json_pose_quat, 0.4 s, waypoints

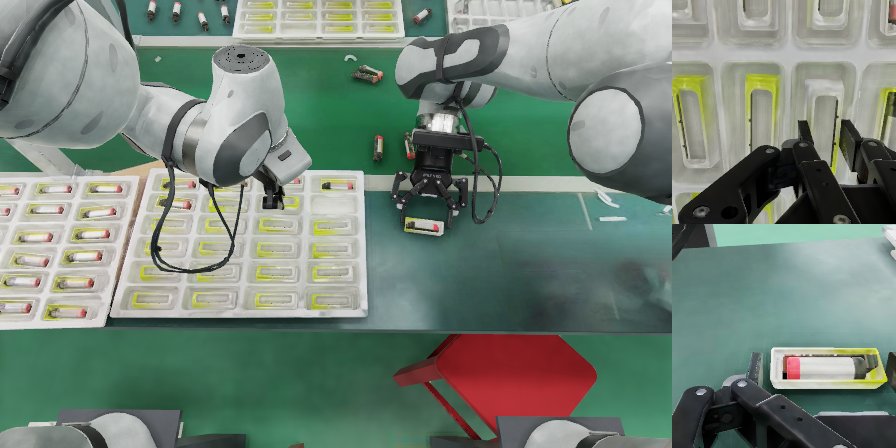R 418 -169 16, -87 11 -48, 13 99 -1, 87. L 463 126 39, -1 0 -100, 100 0 -1, 26. Camera 71 1 714, 45 1 -89, 2 -100 0
{"right": {"position": [0.418, -0.169, 0.016], "rotation": [0.510, -0.058, -0.858, -0.030], "gripper": 0.087}, "left": {"position": [0.463, 0.126, 0.039], "rotation": [0.004, -0.706, -0.708, 0.002], "gripper": 0.026}}

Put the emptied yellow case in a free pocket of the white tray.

{"right": {"position": [0.418, -0.168, 0.016], "rotation": [0.510, -0.059, -0.858, -0.037], "gripper": 0.048}, "left": {"position": [0.464, 0.126, 0.039], "gripper": 0.041}}
